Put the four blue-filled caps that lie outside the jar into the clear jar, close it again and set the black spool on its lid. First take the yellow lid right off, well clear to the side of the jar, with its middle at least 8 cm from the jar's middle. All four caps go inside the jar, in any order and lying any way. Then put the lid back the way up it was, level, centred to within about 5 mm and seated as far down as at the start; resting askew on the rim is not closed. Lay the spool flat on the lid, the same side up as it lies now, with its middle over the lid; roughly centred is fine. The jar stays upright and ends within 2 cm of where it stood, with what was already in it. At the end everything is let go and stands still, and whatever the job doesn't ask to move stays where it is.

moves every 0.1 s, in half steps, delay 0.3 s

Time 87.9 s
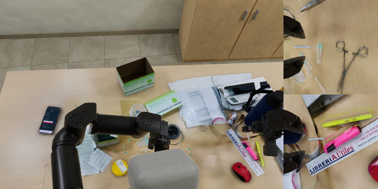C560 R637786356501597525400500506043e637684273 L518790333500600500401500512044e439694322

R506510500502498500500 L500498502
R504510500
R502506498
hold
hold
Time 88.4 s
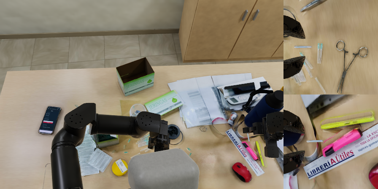C560 R639789356501597526400500504043e637685273 L518790334500600500401500511044e439694322

hold
L500506498500500500478
L500510498500500500478
L500514496500500500483
L500516496500500500494
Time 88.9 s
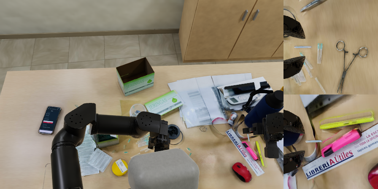C560 R639789356501597526400500504043e637685273 L518790334500600500401500512042e439694322

L500516496
L500516498
L500516500
L500516498
L500516498
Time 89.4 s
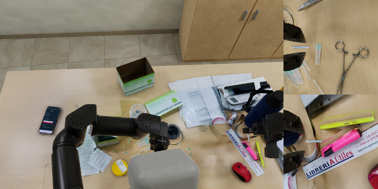C560 R639789356501597526400500504043e637685273 L519793333501600500401501512023e439696322

L500514498
L498510500e502516494
L498506498e500516494
L500504498
L500500500
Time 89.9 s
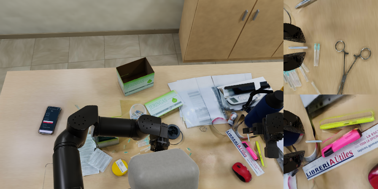C560 R639789356501597526400500504043e637685273 L519796333500600500401500512023e440697322

hold
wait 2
L500500500500500500477
L500500500500500500477
L500502500500500500486
hold
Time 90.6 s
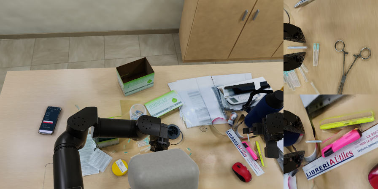C560 R639789356501597526400500504043e637685273 L519796333500600500401500512019e440699321

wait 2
L500482500
L500460500
L500430508498494498496
L497412516496488498496
L491406530492478498496
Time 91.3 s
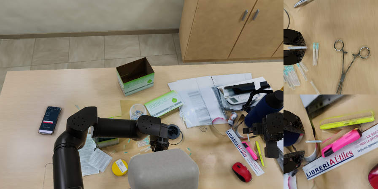C560 R639789356501597526400500504043e637685273 L518794332500600499401500512004e439698321

L488410537488470499496e476484499
L480418551488464499496e474488495
L478424553486462497496
L471430561486462497496
L469434570488464495496
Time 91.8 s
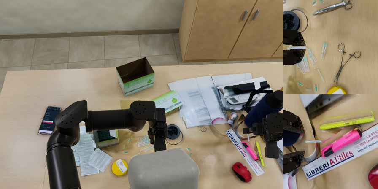C560 R639789356501597526400500504043e637685273 L515774337500600490400500494004e434692322

L467448570490466494496
L469456566490468494496
L476468549492476496496
L476472551492474494496
L473472555488468493496
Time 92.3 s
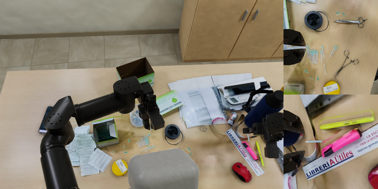C560 R639789356501597526400500504043e637685273 L508760351509597479407500463004e429688321

L469476558488462493496e490484498
L472484551488462491496e490486498
L472492549490466492496
L472500547492468492496
L482512535494480492496
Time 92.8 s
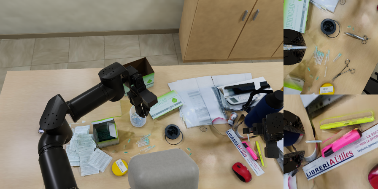C560 R639789356501597526400500504043e637685273 L502754364522594472421500439004e427686321

L485526527496490496496
L495534512
L502536504
L502522498
L502520498
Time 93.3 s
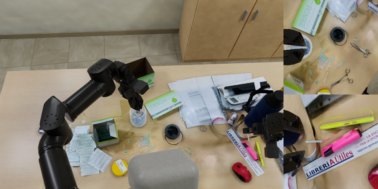C560 R639789356501597526400500504043e637685273 L496757373531591472434500425004e427688320

L502520500
L502520498
L502516498
L502514500
L502516498
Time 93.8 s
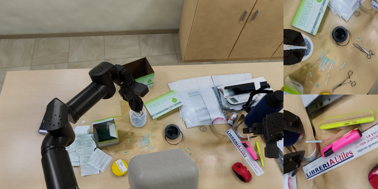C560 R639789356501597526400500504043e637685273 L496763373532591472434500425004e429691320

L502512498
L502512498
L502512500
L502512500
L502506500500500500514
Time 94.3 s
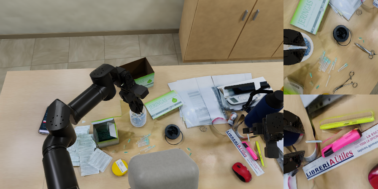C560 R639789356501597526400500504043e637685273 L496766373532591472434500425004e430692320

L502502498500500500507
L502500498500500500505
hold
hold
hold
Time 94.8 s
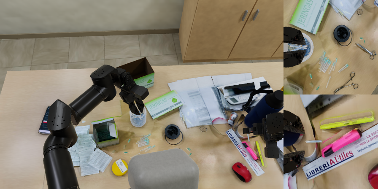C560 R639789356501597526400500504043e637685273 L497768373532590472434500425012e430693320

hold
hold
hold
hold
R500504500500500500479
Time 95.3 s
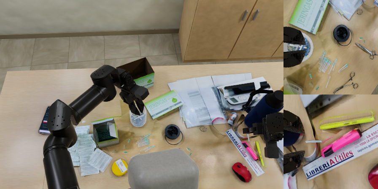C560 R639789356501597526400500504043e637685273 L497768373532590472434500425012e430693320

R502508500500500500479
R502512500500500500484
R498514500500500500494
R496514500
R498514500
R498514500
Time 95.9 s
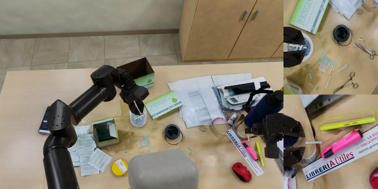C560 R639790356501596527400500504023e637685273 L497768373532590472434500425012e430693320

R498514498
R498514498
R498516498
R496516500
R498514498
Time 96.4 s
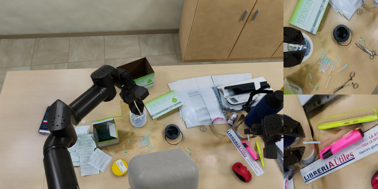C560 R640793356501596527400500504022e636686273 L497768373532590472434500425012e430693320

R498510498
R498506498
R496506500
R496506500
R498506498
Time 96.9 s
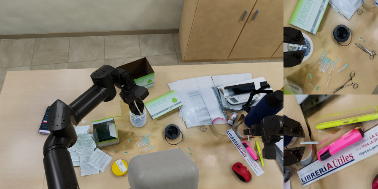C560 R640796356501596527400500504022e636687274 L497768373532590472434500425012e430693320

R498506498
R498508496
R498510496
R500500500
R500500500500500500500
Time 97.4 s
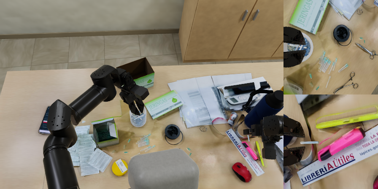C560 R640796357501596527400500505022e636687274 L497768373532590472434500425012e430693320

hold
hold
R498502498500500500478
R498502498500500500478
R498502498500500500486
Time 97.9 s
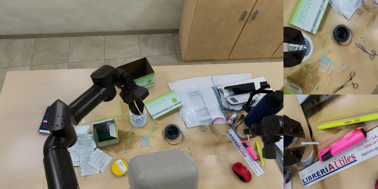C560 R640796357501596528400500505022e636687274 L497768373532590472434500425012e430693320

hold
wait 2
R498482498 L494484506
R498464498 L488468511
R480430511 L485448515
R461410518 L485438515
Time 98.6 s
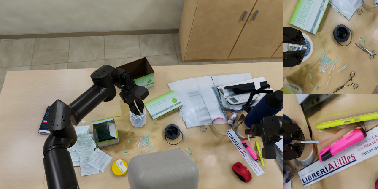C560 R640796357501596527400500505005e636687274 L496768373531590471434499425012e430693320

R443422525 L484454499502500498540
R443442521 L485474479502500500540
R439454515 L484486467502500500540
R461468514 L493490478502500500540
R457474516 L486502467502498502540
